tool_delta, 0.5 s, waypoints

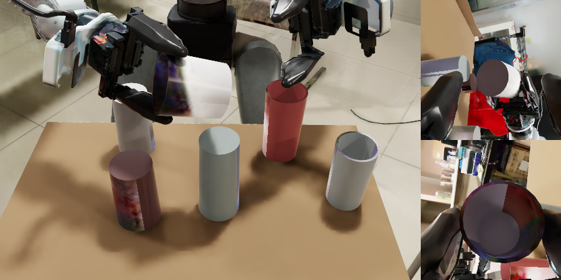R -43 269 400, 77 17 -61, -28 95 -10, 67. L 87 257 456, -52 11 -84, -24 -97 3, 73. Camera 374, 0 66 76, 100 1 0

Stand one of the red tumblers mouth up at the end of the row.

R525537388461492440459 L531458476529484559502
